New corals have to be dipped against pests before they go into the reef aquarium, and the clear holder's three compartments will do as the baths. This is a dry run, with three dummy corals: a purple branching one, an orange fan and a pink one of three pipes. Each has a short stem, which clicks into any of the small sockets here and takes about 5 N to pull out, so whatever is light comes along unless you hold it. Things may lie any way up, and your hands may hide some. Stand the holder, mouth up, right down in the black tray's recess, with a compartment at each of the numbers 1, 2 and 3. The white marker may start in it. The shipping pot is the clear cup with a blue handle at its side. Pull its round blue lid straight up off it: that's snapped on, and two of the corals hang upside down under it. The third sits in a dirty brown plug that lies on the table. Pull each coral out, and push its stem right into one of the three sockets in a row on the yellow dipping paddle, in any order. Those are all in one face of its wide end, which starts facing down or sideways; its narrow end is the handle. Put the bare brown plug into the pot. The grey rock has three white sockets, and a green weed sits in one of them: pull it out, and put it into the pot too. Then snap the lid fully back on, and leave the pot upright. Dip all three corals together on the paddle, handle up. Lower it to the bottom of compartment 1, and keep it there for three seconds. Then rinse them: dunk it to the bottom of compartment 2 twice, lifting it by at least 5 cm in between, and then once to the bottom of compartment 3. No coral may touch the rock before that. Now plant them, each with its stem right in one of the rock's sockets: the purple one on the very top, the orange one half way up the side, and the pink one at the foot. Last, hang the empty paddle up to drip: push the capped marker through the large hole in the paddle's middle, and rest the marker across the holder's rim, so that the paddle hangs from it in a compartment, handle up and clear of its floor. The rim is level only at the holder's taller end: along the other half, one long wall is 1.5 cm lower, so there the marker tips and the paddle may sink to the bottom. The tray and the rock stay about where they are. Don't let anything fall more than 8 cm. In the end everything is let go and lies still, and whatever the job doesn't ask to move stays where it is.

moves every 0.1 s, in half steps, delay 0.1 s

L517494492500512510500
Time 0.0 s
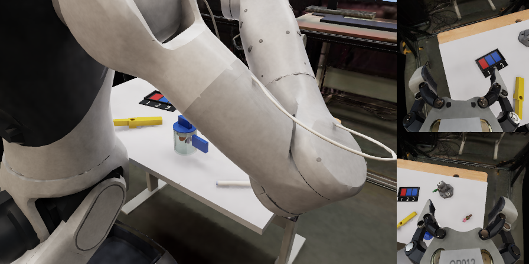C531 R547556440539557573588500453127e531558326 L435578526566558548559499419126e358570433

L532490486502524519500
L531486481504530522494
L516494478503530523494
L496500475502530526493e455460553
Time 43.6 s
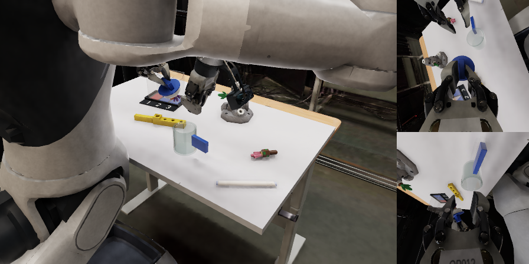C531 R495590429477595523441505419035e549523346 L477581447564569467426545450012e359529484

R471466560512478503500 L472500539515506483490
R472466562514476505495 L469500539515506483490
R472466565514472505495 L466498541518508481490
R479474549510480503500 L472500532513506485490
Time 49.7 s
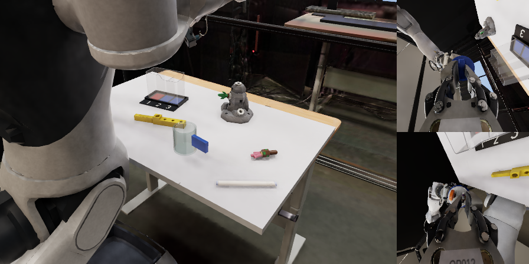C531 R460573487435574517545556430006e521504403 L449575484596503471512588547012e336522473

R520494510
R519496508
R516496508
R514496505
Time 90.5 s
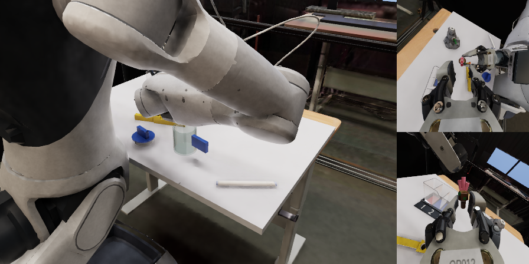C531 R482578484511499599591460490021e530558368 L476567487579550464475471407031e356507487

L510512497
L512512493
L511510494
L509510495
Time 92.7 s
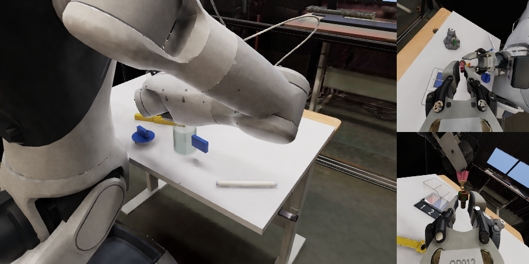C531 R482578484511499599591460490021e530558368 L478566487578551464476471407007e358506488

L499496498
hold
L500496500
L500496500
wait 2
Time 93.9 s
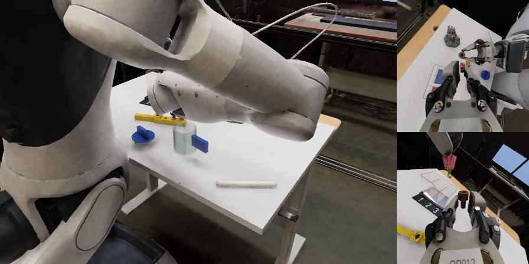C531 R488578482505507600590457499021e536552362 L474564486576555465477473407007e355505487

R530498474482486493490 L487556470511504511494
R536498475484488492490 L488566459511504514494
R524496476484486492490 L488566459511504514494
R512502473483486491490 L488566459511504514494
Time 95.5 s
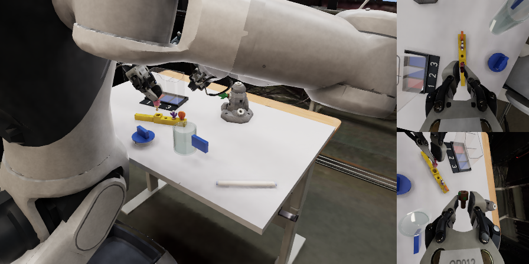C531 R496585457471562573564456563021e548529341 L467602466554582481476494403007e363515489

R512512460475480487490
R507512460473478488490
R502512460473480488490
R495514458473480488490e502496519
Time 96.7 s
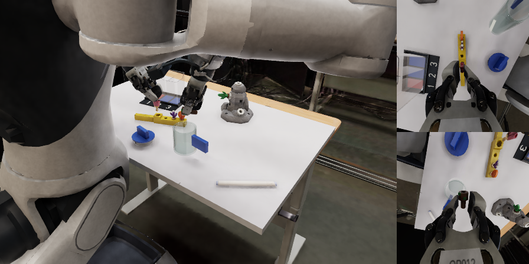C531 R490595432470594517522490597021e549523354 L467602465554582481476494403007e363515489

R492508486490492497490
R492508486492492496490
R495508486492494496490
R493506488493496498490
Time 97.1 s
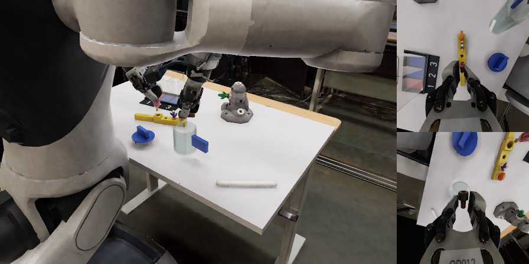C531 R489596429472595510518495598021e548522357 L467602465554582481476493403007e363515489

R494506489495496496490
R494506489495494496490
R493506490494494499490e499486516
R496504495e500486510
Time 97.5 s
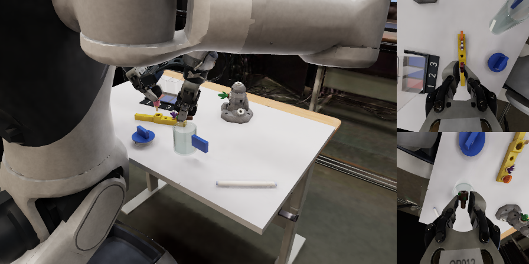C531 R487597427473596505514498599021e548521360 L467602465554582481476493403007e363515489

R504502499
hold
hold
hold
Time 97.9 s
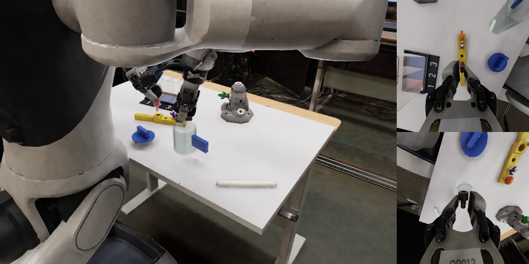C531 R487597426473596504513499599021e548520361 L467602465554582481476494403007e363515489

R502510499
R502516499
R502518499499500498490
R502516499
R500514500
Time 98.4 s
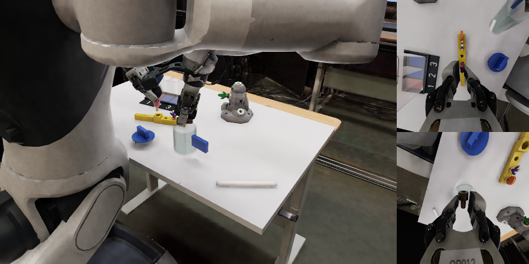C531 R488600426474596504513499599021e548521361 L467602465554582481476494403007e363515489

R500514500
R500514500499500498490
R500510500e499492508
R500506500499500498514e500490507
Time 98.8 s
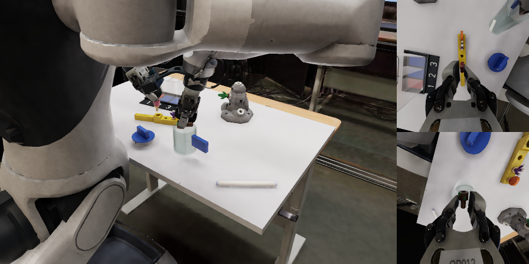C531 R488602426474597504513500599021e548522362 L467602465554582481476494403007e363515489

R503502500499500498512
R501502502500500500510
hold
hold
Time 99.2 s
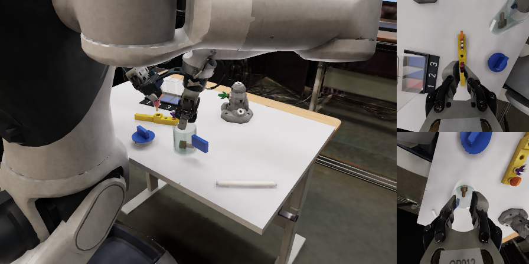C531 R488603427475597503513500599032e548521363 L467602465554582481476494403007e363515489

hold
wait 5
L504502499
L510502497504500499494
L512502496
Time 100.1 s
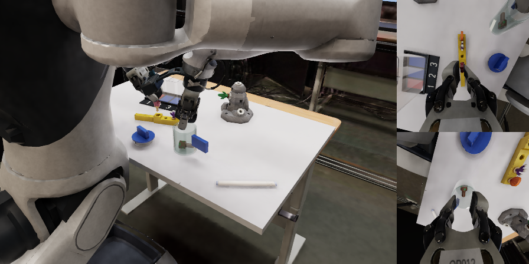C531 R488603427475597503513500599032e548521363 L467603466554582482476494403007e364515489

L511502491502500499494
L512502493503500500494
L511502494504500499494
L512502496
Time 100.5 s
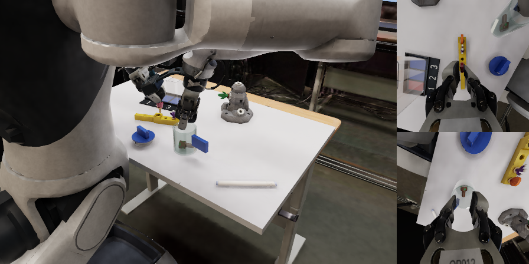C531 R488603427475597503513500599032e548521363 L470603465554582484476497403007e366516489

L512502493503500498494
L512502493
L510504493
L508508494502500499494
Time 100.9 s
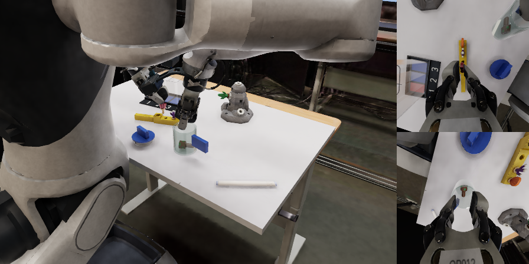C531 R488603427475597503513500599032e548521363 L472604464555582486476499403007e368517490

L506508498
L503510498
L503512500
L500510500
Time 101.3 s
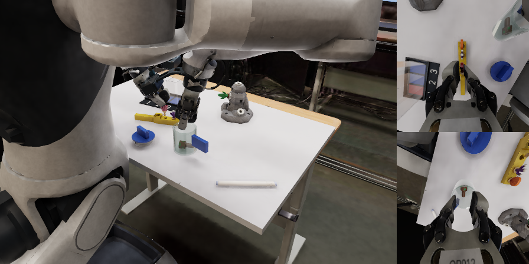C531 R488603427475597503513500599032e548521363 L473606463555582486476500403007e369518490

L500508500
L502508499
L502508499
L502506499
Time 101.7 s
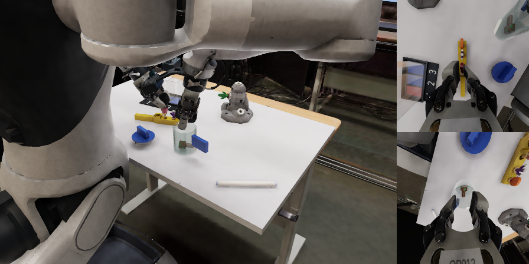C531 R488603427475597503513500599032e548521363 L473608463555582486477500403007e370519490

L503506500
L503506500
L501506502
L500506500
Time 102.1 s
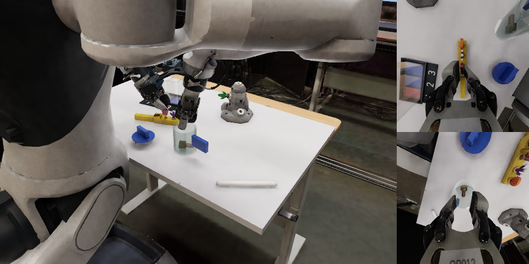C531 R488603427475597503513500599032e548521363 L473609463555582486477500403007e371519490

hold
hold
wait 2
L502504499
L503506500
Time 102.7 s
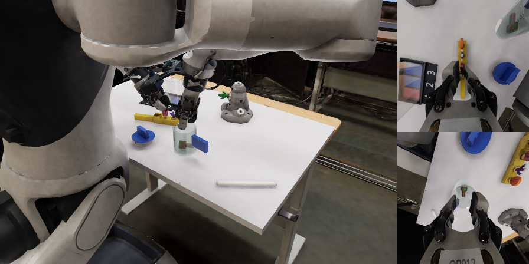C531 R488603427475597503513500599032e548521363 L473610463556582486477500403007e371520490

L499508498
L495508496
L494508499
L497506502
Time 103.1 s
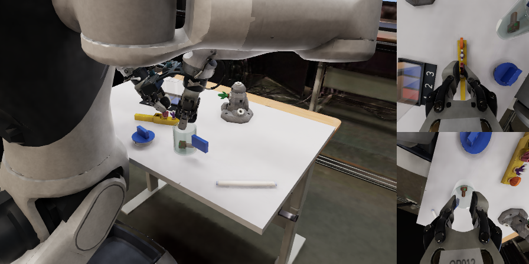C531 R488603427475597503513500599032e548521363 L473611463556582487477500403007e371520490

L501504504
L501506504
L498508501
L495510496
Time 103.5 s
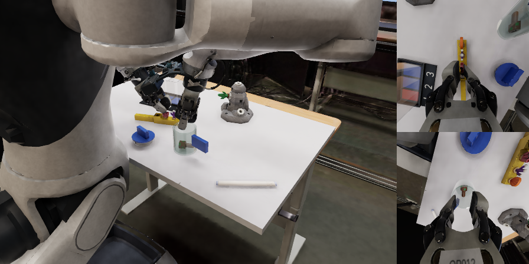C531 R488603427475597503513500599032e548521363 L473611463556582486476500403007e371521490

L493510498
L494512499
L494512499
L492512499
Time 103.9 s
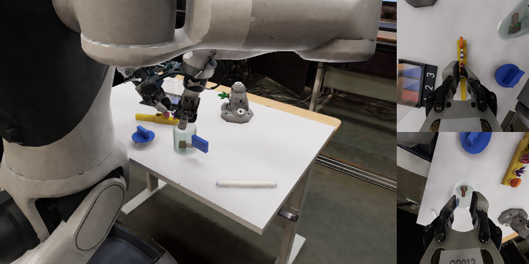C531 R488603427475597503513500599032e548521362 L474611463557581487476501403007e372521490

L489512499
L489512499
L489512499
L489512499
L489512499
L489512499
L489512499
L489512499
R509472508501504502500 L492508499501500504516
R517444515504508505500 L492506499501500504516
R521432524505508504500 L494502499500500503512
R530446532506512508509 L500496500
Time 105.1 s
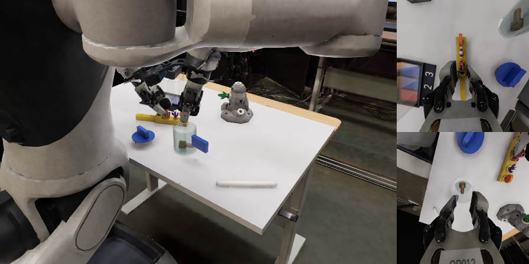C531 R490596428472596505517500599032e548518361 L473612463555582487476500403020e372521490

R543458545507518510509 L500496500
R552462548509522511506
R532474531506512508500
R533478533505514509507 L497480500
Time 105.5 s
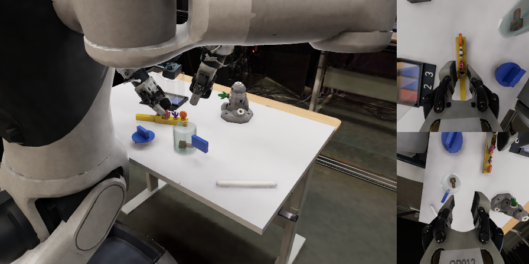C531 R497588436467594513527497596040e549516357 L473612463555582487476500403021e371521490

R537474542506518511507 L494464502
R552468551509522511500 L495456504
R530478530505512506500 L498472501
R534486532505514509507 L518482507500494490500
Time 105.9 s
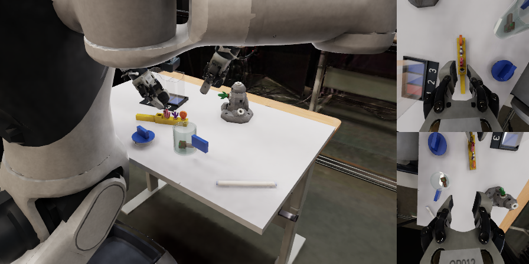C531 R504583444462590520538495592046e549515356 L472607463555582487476500403021e369518490

R541488544505518514507 L533484510499490483500
R551490549507522512500 L535486513500488480500
R548500549507522512507 L538492514499488478505
R549508551508522514506 L540496512499488478505
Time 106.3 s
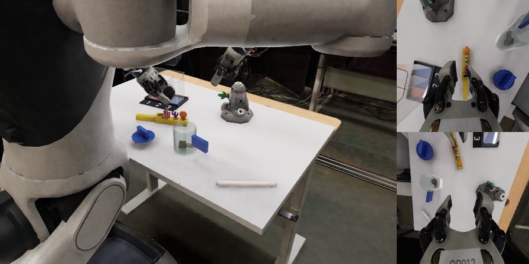C531 R512581451458587528549495587053e549516356 L477603465564576490482502402021e368519489

R551514549508522514500 L540498512500488480500
R547520547507520512508 L539498511500488480500e505536491
R547526547505520514507 L541498511499488478500e506538488
R548530549505520514505 L541498511499486478500
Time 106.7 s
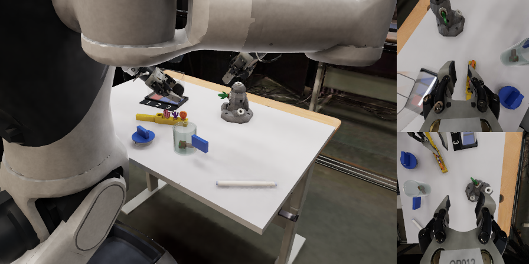C531 R521583461456580540561495579061e549520358 L485602468576565496491504401026e369524488

R530520530503514508500 L523500507499492488500
R529520528503512508507 L524500504499492488506
R537524542507516512507 L534496512499490483506
R547532545505520514500 L539498508500488480500
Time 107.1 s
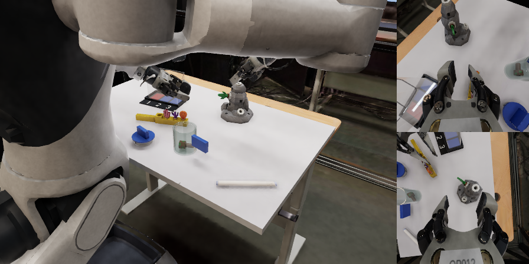C531 R530587470454574549571498570069e547524362 L493601470584554502500504400029e372530487

R529524528503514508500 L525500509500492487500
R511510511 L529500508499492486500
L538496514500488480500
L539500511498488481500
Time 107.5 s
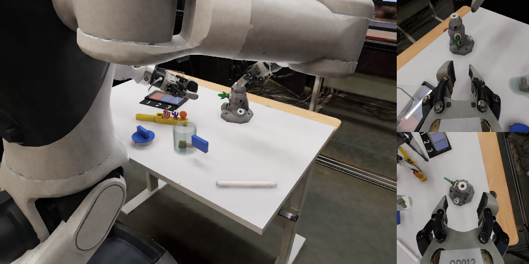C531 R535591474455571554577500564071e546527366 L500600472590543508507503400031e375535485

L522504506499494488500
Re501488504 L518502507500494490505
Re501486504 L518500507500494490505
L519498505498494491500
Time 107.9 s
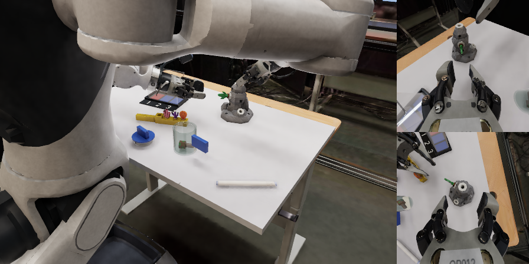C531 R535591475455571554577500564071e546527366 L505600474593535512513502401034e378540483

L515498506500494493500
L514498505500494493500e505520486
L512500503500496493500e505520486
L514500505500496493500
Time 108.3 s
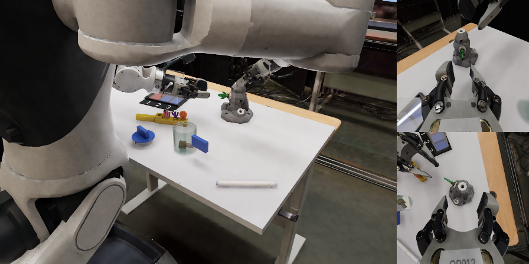C531 R535591475455571554577500564071e546526366 L508599474594530516516501401035e380543481

L514500505500496493500
L508500504
hold
Re501490504
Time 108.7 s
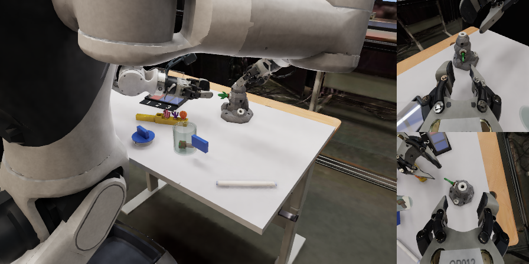C531 R535591475455571554577500564071e546525366 L510599475595526517518500402035e381546479

Re501490504
hold
hold
hold
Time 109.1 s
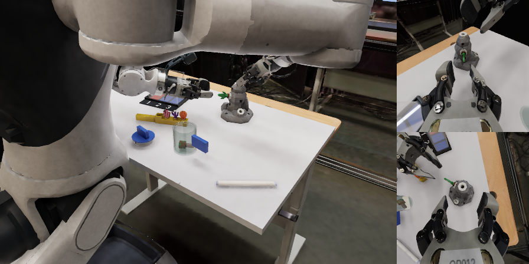C531 R535591475455571554577500564071e546524367 L510599475595526518518500402035e381546479

hold
R492512509
R484522515
R481528515
R490520507
R492516506
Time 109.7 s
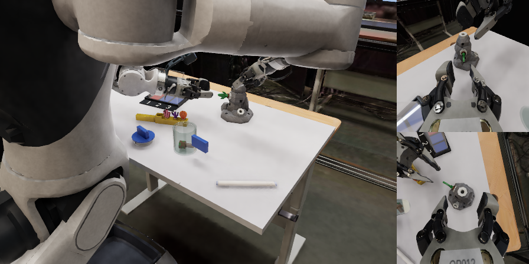C531 R532594477455571554577499564071e545526369 L510599475595526518518500402035e381546479

R492514506498498501500
R489514506
R494514505
R494514505
